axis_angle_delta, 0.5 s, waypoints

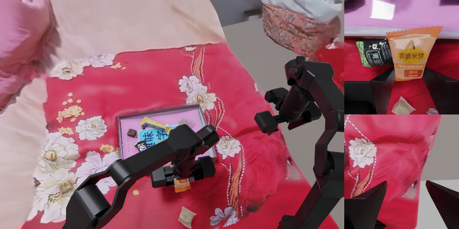R 321 -402 108, -3 0 -100, 14 -99 -1, 69. L 239 -77 15, -3 3 -100, 6 -100 -4, 44. Camera -57 -3 803, 57 -9 -82, -15 -99 0

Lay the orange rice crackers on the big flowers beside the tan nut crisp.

right position: 0.0 0.0 0.0; rotation: 0.46 0.56 -0.69 0.1; gripper: 7.0
left position: 1.2 2.9 6.7; rotation: -0.09 0.98 0.19 0.5; gripper: 4.0
